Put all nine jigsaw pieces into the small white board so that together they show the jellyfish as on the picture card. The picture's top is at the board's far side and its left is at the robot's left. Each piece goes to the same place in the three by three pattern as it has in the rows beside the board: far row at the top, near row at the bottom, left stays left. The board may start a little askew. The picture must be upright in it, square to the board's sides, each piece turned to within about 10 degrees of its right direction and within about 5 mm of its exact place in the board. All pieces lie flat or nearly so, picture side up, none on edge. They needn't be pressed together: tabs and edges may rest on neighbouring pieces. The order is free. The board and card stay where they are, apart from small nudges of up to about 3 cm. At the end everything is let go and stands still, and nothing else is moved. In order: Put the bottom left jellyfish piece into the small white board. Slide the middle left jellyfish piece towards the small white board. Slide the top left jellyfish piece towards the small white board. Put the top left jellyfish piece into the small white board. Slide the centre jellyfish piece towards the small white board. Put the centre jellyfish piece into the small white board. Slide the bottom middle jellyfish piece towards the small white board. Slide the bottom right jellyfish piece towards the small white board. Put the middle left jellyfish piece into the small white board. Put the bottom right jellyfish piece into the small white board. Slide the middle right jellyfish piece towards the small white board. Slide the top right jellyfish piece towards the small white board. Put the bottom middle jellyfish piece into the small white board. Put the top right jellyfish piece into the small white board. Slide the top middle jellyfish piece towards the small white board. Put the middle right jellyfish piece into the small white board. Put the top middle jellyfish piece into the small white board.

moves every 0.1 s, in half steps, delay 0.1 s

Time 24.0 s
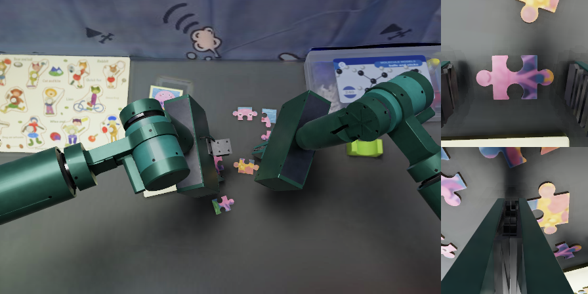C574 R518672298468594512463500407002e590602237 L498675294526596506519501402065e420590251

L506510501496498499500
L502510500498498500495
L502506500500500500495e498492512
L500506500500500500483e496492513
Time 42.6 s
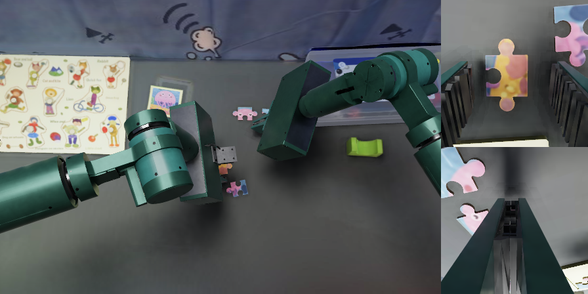C574 R520671316463592515462500408002e584597244 L499674291526596507515503401045e420591250

R517500542500512502500e488488514
R509504519e486494504
R501504504
hold
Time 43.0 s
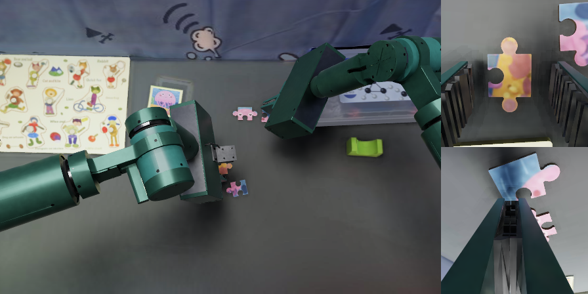C574 R523672321463591517456499410002e584595247 L499674291526596507515503401045e420591250

hold
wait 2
R502504500499496496500 L502506502496500499500
R504508497497492492500 L505510503
R504514497497490492500 L507510507496500501500
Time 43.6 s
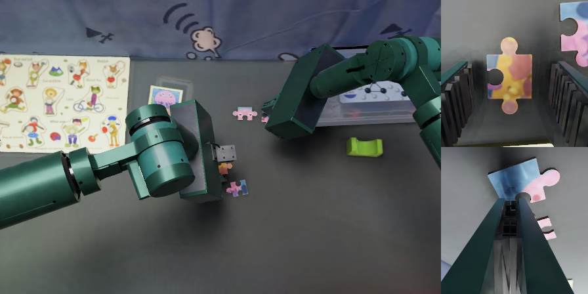C574 R524673321465592516459500409002e583593248 L499675292527596505515501401045e422590251

R503520495497490492500 L507510507496500501500
R502516498497494494500 L507506503498498498492
R500510500 L502506500500498500492
R501508494 L500506500500500500483e498492510
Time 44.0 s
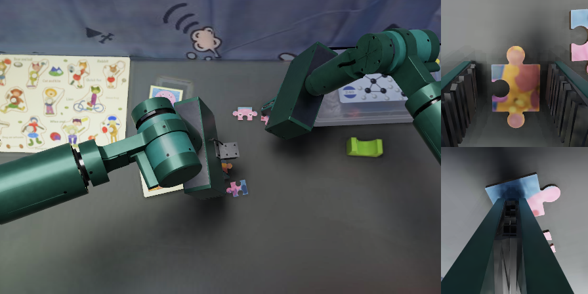C574 R524675321467594513463499407002e582591251 L501676293527596504515499401039e424588252

R500508488 L500506500500500500485e498492512
R498510476 L498500500500500500492
R497512466 L500494500
R497510468 L496478499
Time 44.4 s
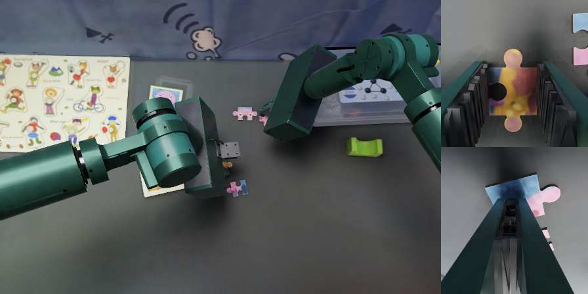C574 R522675320466593515463502407002e582593249 L501676293528596504515500401029e422588253

R500508474 L491460497
R499506478 L460472490500496500506
R495504483498496498500 L428490481502494502500
R487504480498492498500 L398504471502492502500
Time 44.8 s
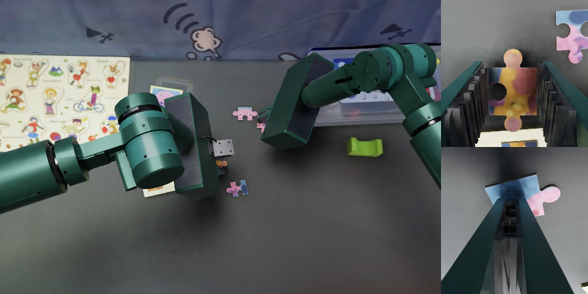C574 R521675317466593515463501407002e582595246 L494670291528596505517500401029e413592251

R478502475498490498500 L388504467504492501500e396560441
R476502473498490498500 L411510475502494502500e431546444
R476504475498492500500 L447516482500494500500
R481504481500494500500 L476514492
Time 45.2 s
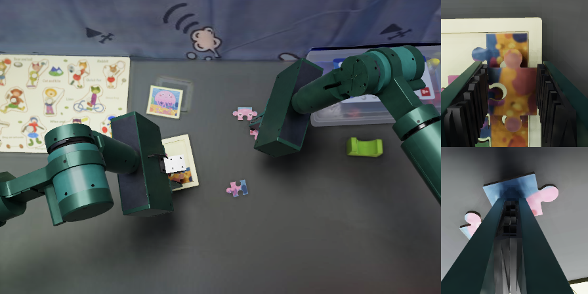C574 R516675312466593512470501405002e580594246 L476671285527596508521502402029e398601244

R488504486500494498500 L491514497
R496506490 L500508500
R499504494
R501504494
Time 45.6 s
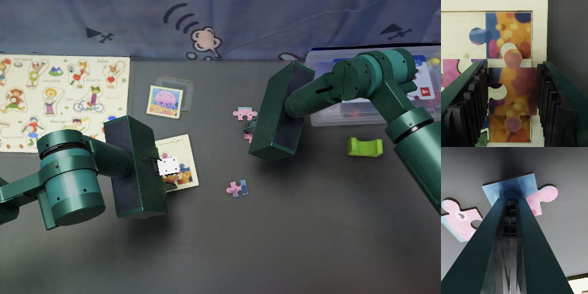C574 R514675311466593511472501404002e579594245 L475673285527596508522502403029e396602243

R503504493
R503504495
R501504496
R501504494
R503504495
R503506495
R496506490 L502502502
R492504489498498500500 L505504503498500500500
R485504482498494500500 L507502505
R478504477498492498500 L507502507498500500500
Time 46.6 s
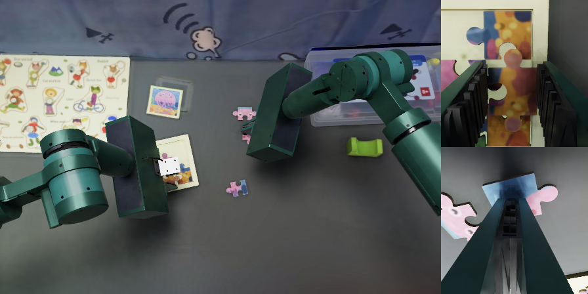C574 R512675310465593511474501403002e578594245 L476674286526596507523501403029e397601243

R474504476498492498500 L505502503498500500514
R474504476500492500500 L502500502498500500505
R474504476500492500500
R474504476498492498500
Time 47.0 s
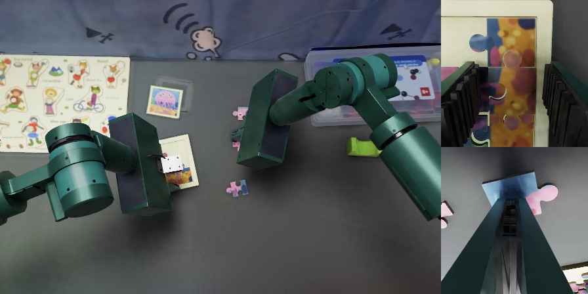C574 R506675305465593508480501402002e575593244 L476675286526596506523500403034e398601244

R476504473498492498500 L500492502
R474504476500492500500 L500486500
R474504476500492500500 L500482500
R474504476498492498500e493492507 L500482500
